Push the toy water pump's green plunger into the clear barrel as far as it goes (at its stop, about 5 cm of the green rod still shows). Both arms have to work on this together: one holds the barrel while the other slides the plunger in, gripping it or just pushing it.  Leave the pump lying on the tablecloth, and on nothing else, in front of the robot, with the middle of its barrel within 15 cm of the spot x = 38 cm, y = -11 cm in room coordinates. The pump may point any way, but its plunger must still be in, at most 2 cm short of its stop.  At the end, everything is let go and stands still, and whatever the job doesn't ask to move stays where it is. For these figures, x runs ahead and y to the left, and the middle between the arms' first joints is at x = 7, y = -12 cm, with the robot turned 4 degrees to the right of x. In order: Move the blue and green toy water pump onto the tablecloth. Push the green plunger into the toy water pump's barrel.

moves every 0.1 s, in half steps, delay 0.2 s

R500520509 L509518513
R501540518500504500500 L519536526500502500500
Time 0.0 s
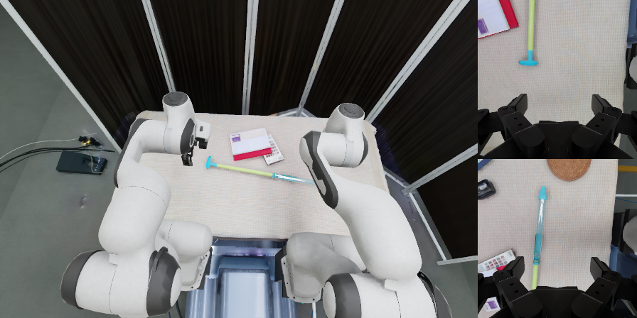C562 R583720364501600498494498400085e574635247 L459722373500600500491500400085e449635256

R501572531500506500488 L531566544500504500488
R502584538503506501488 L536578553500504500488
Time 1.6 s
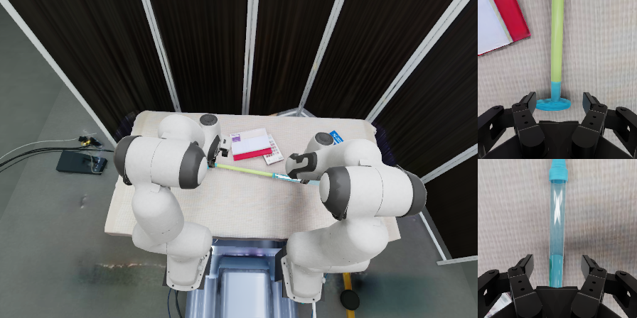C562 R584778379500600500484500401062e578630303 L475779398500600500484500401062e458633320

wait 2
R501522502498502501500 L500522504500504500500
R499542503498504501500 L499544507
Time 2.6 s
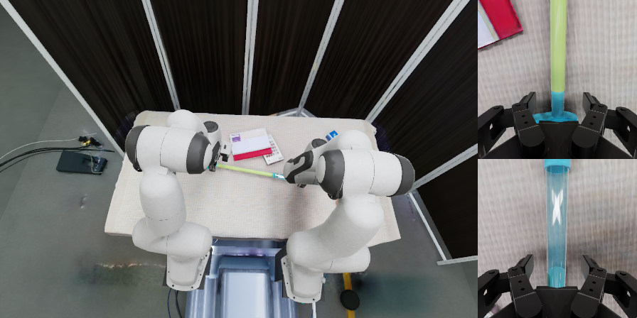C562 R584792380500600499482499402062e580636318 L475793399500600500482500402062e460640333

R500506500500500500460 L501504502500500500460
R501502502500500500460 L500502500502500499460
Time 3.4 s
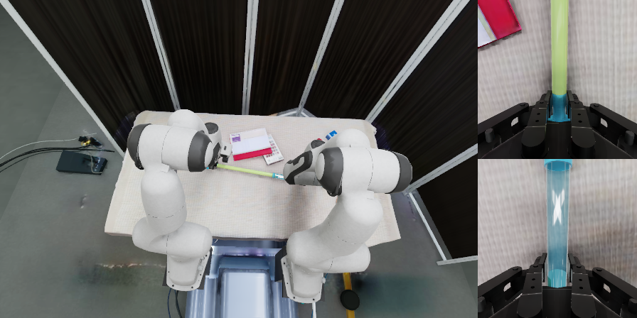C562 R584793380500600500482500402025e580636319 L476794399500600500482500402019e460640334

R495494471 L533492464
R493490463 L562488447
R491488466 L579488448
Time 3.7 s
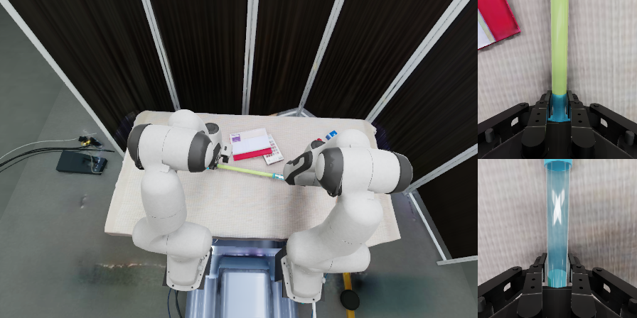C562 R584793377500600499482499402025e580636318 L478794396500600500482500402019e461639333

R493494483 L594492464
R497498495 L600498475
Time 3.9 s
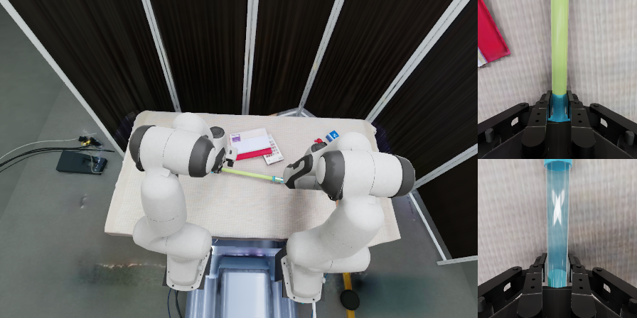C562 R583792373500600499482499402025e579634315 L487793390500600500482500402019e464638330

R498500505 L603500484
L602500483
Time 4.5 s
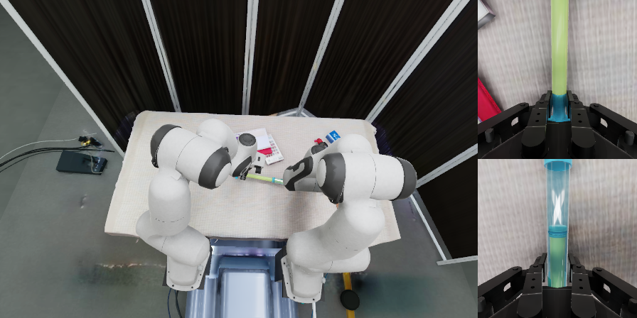C562 R583791372500600500482500402025e579634314 L519792384501600500482500402019e475640328

L558502489
L545502491
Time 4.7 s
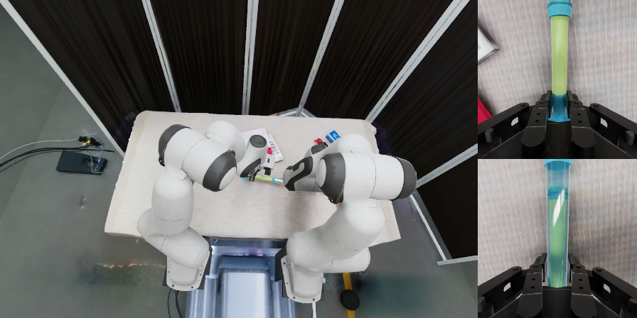C562 R583791373500600500482500402025e579634314 L528792382501600500481500402019e479641328

L527502495
L519502497
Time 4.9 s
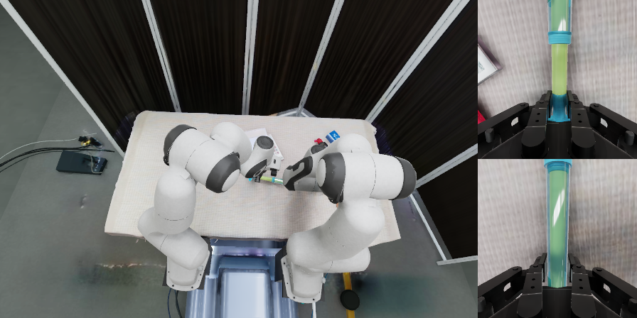C562 R583792373500600500482500402025e579634314 L532792382500600500481500402019e480642328

L510502497
L508502498
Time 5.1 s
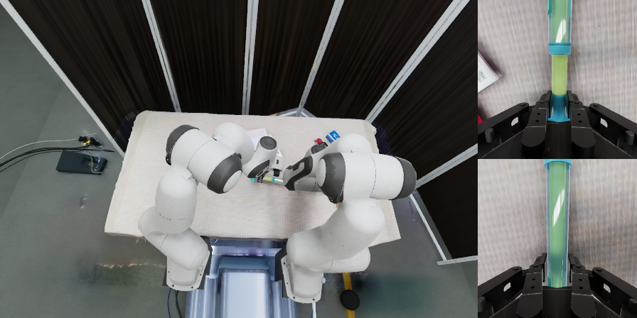C562 R583792373500600500481500402025e579634314 L534792381500600500481500402018e481643328

L507502496
L507502496
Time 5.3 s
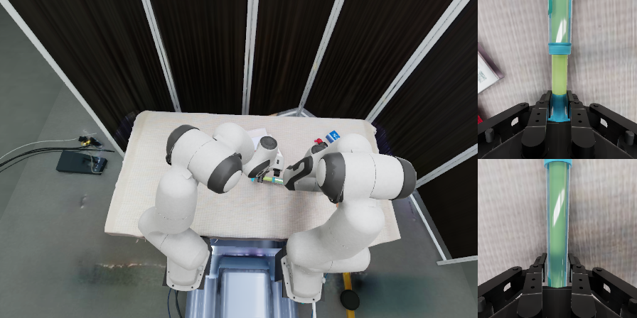C562 R583792373500600500481500402025e579634314 L534792381500600500481500402018e481643328

L507502496
L507502496
L507502496
L507502496
R475492500 L483492498
R454484500 L458484498
R413482500 L418482500
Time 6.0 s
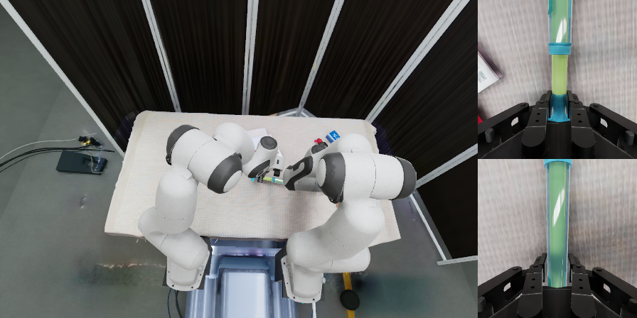C562 R582791373500600500481500402025e579634314 L533792381500600500482500402018e480642328

R396486498 L401486498
R378496498 L384496497
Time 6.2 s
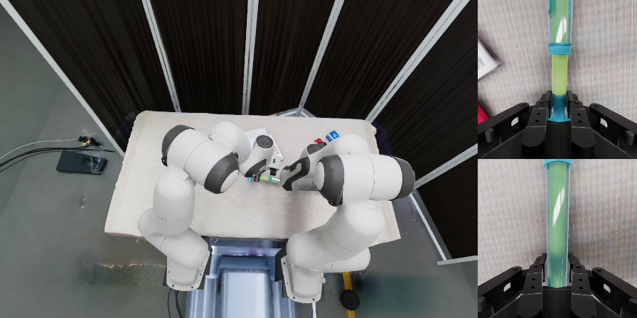C562 R576790373500600500481500402025e577633313 L527790382500600500482500402018e478640327

R376498502 L381498499
R374502503 L376500499
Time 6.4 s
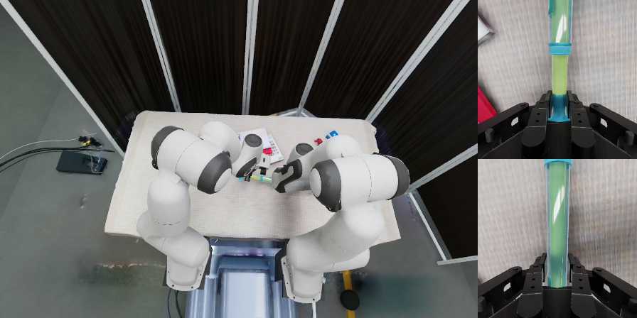C562 R561789373500600500481500402025e573633311 L512789382500600500482500402018e472637324

R374502503 L377500501
R387502503 L393498500
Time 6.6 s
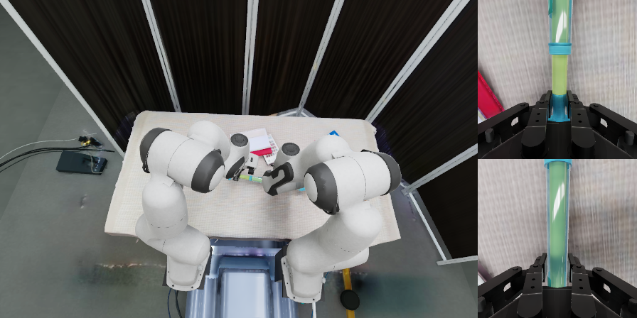C562 R547789373500600500481500402025e569634312 L498789382500600500482500402018e467635323

R402502504 L407496501
R431508504 L435504502
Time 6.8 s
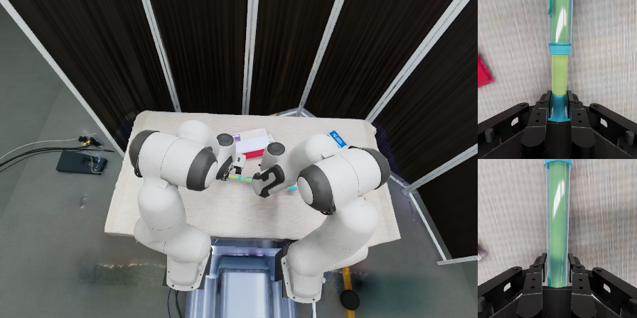C562 R537789373500600500481500402025e566635313 L488789382500600500482500402018e464634322

R449516503 L453512501
R474522503 L477516499
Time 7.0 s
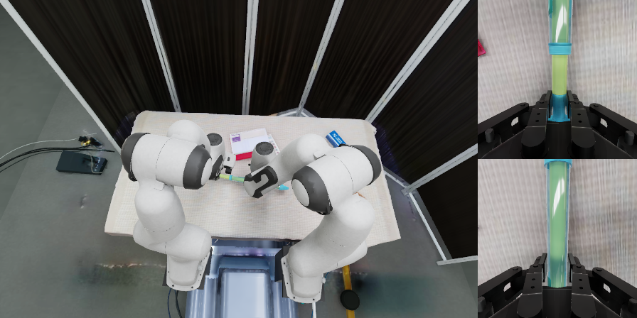C562 R525789373500600500482500402025e562636315 L476789382500600500482500402018e460634322

R486520503 L488516500
R497516504 L500512500
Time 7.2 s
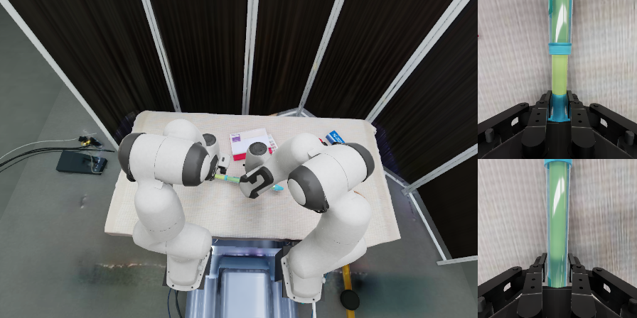C562 R521791373500600499481499402025e560637317 L473791382500600500482500402018e459634323

R501512502 L504508500
R502512504 L505508502
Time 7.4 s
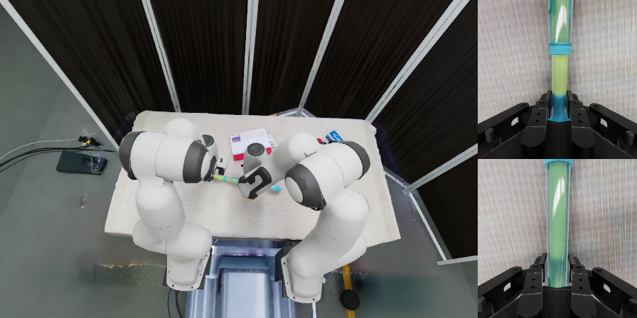C562 R521792373500600499481499402025e559638318 L472792382500600500482500402018e459635325

R502510504 L504506500
R502508504 L504504500
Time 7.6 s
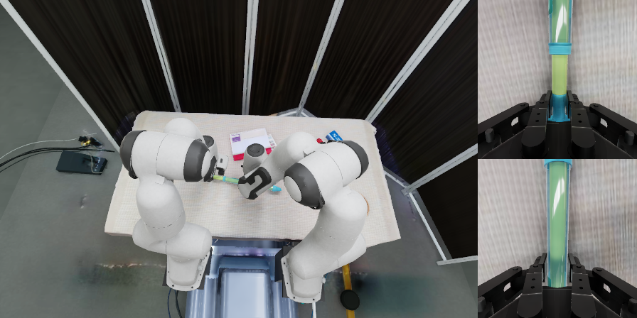C562 R521793373500600499481499402025e559639319 L472793382500600500482500402018e459635326

R502506504 L504504500
R501506502 L504504500
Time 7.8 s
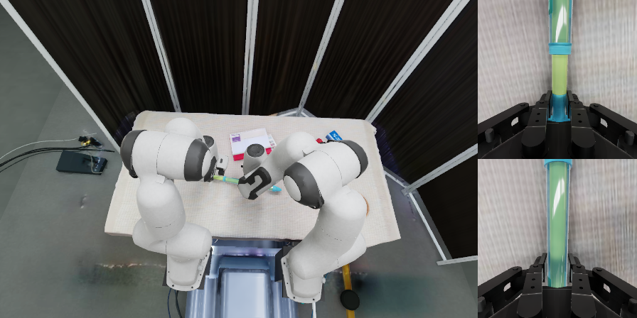C562 R521793373500600500481499402025e559639319 L472794382500600500482500402018e459636326

R501506502 L504504500
R501506502 L504504500
R501506502 L504504500
R501506502 L504504500
R501506502 L504504500
R501506502500498500537 L504502500500500500540
R502506504500498500537 L504502500500500500540
R502502504500498500537 L504500500500500500540
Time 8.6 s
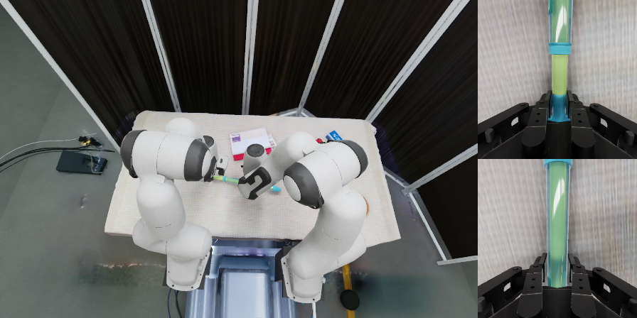C562 R521793373500600500481499402025e558639320 L472794382500600500482500402019e459636326

R505498502500498500529 L500496500500500500534
R506472499500500500520 L498472501500500500525
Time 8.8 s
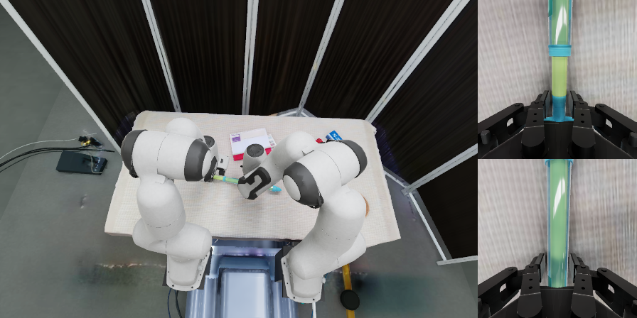C562 R520794373500600500482500402037e558639320 L473794382500600500482500402033e460636326

R508450498499500498512 L499448498500500500516
R509420495 L498418496500500500506
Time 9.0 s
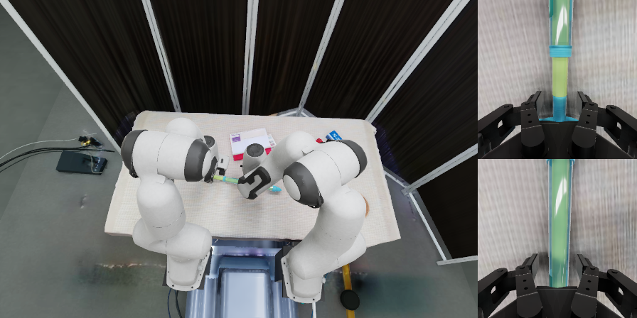C562 R520792374499600500481500402058e559638318 L473792382500600500482500402055e459634323

R507410496 L499408494
R507422496 L500420496
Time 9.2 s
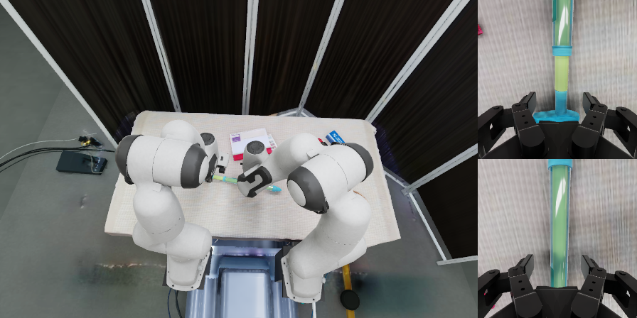C562 R520784374500600500481500402062e562635312 L473784383500600501482501402062e458631315

R510440497 L500438496
R510476497 L501474497
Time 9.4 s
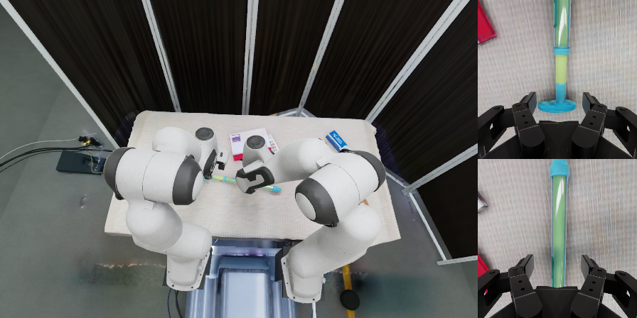C562 R520776374500600500481500402062e564632306 L473777383500600501482501402062e456629307

R509496500 L499494498
R506506499 L499504498
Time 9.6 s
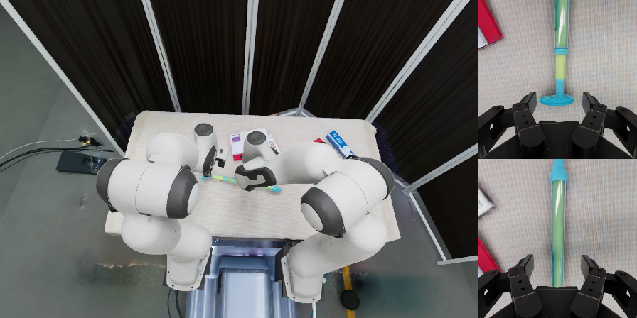C562 R520770374500600500481500402062e566630301 L473771382500600501482501402062e455628301

R507504501
R507502501
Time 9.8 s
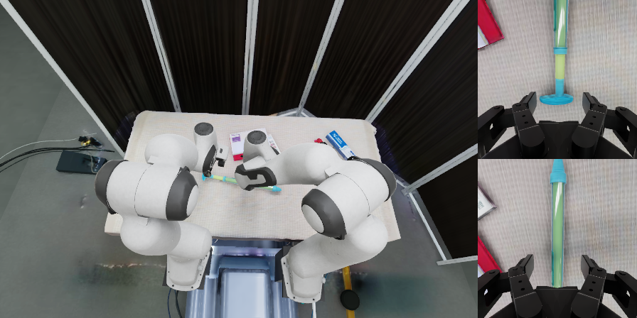C562 R520771373500600499481499402062e566630300 L473771382500600500482500402062e455628300

R507502501
R507502501
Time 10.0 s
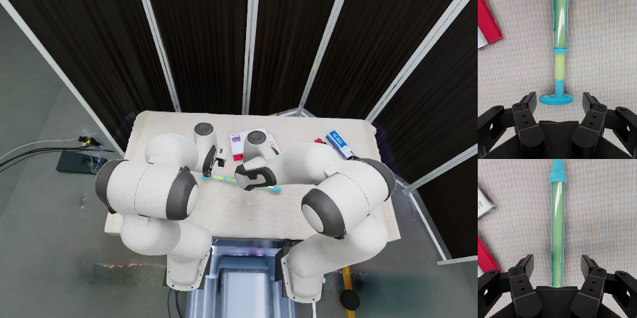C562 R520771373500600499481499402062e566630300 L473771382500600500482500402062e455628301

R507502501
R505502502
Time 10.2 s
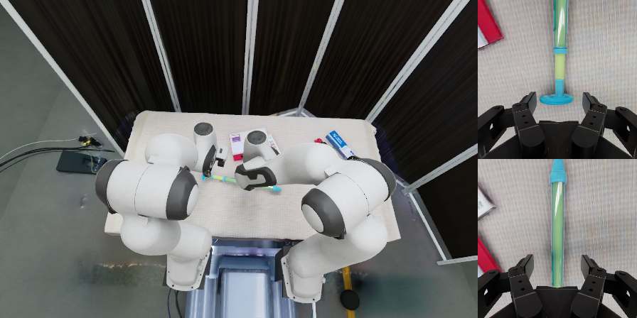C562 R520771373500600499481499402062e566630300 L472771382500600500482500402062e455628301

hold
hold
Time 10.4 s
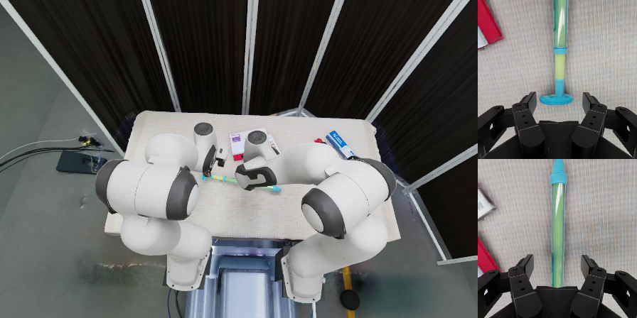C562 R521771374500600499482499402062e566630300 L473771382500600500482500402062e455628301

hold
hold
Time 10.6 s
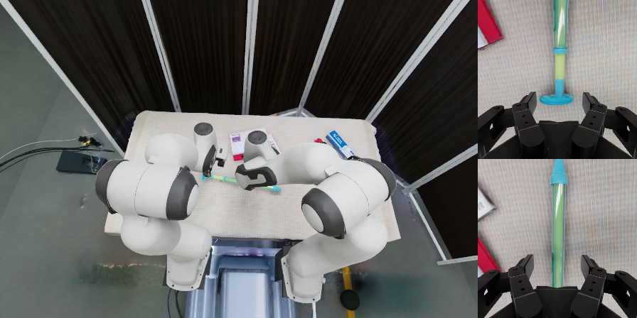C562 R521771374500600499482499402062e566630300 L473771382500600500482500402062e455628301

hold
hold
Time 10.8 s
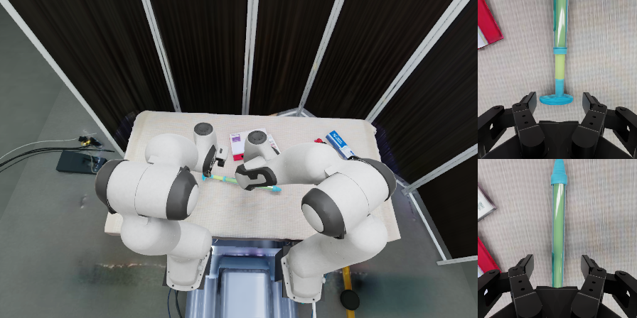C562 R521771374500600499482499402062e566630300 L473771382500600500482500402062e455628301

hold
hold
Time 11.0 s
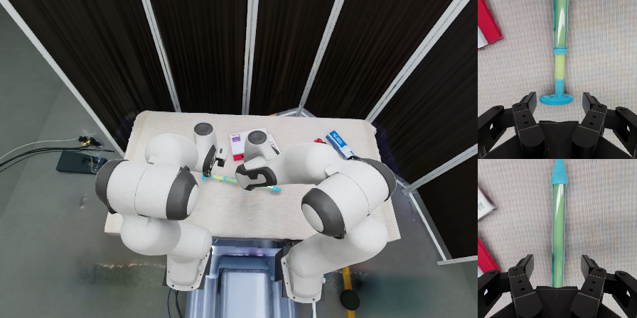C562 R521771374500600499482499402062e566630301 L473771382500600500482500402062e455628301

hold
hold
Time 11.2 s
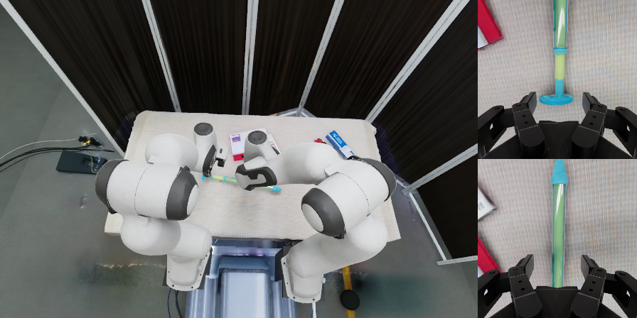C562 R521771374500600499482499402062e566630301 L473771382500600500482500402062e455628301

hold
hold
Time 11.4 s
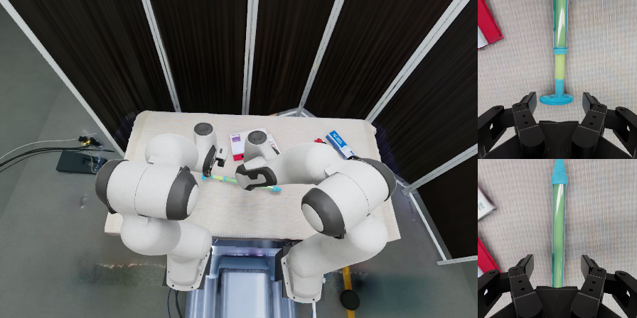C562 R521771374500600499482499402062e566630301 L473771382500600500482500402062e455628301

hold
hold
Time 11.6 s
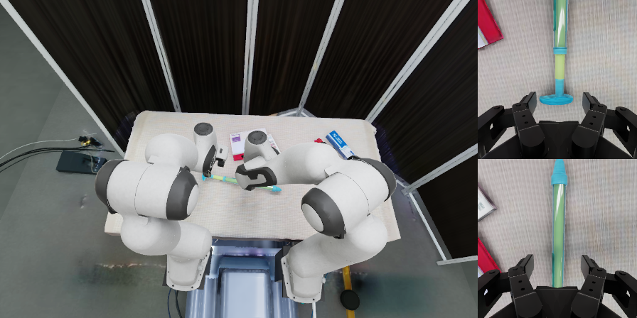C562 R521771374500600499482499402062e566630301 L473771382500600500482500402062e455628301

done
